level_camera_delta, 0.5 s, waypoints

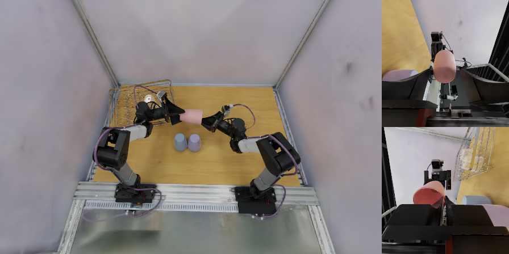R 48 738 485, -83 -7 55, 1 99 15, 4. L -41 699 493, 97 -7 23, -3 -99 -17, 86. Camera 945, 0 86 52, 100 0 0

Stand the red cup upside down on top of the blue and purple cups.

R500500500500500500496 L503501504500496500448
